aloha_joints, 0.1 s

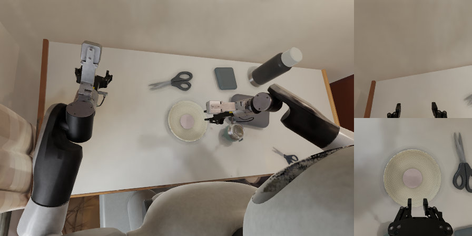R joints 84 71 -105 -115 27 30 45, 338 -196 116, 8 36 -93, 99 2 10, 26. L joints 3 26 5 -124 -38 60 19, 465 235 184, 80 -9 -59, -14 -99 -3, 69. Camera 148 198 850, 22 -32 -92, -8 -95 31
[0.052, 0.446, 0.088, -2.167, -0.671, 1.054, 0.331, 1.00, 1.459, 1.244, -1.839, -2.008, 0.469, 0.518, 0.788, 0.38]

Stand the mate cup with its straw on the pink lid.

[0.052, 0.446, 0.088, -2.167, -0.671, 1.054, 0.331, 1.00, 1.544, 1.425, -1.847, -1.989, 0.283, 0.200, 0.973, 0.35]
